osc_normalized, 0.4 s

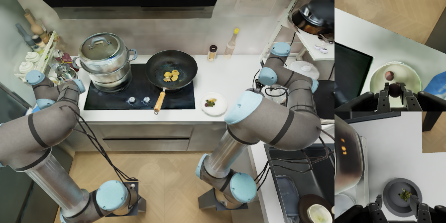R 521 -553 191, 0 -22 -98, 8 97 -22, 55. L 573 646 88, 21 0 -98, -33 94 -7, 22. Camera -97 48 1067, 50 -2 -87, -5 -100 0

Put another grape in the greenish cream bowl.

[0.000, 0.000, 0.000, 0.000, 0.000, 0.000, -0.28, 0.088, -0.014, -0.120, 0.000, 0.000, 0.000, 0.50]
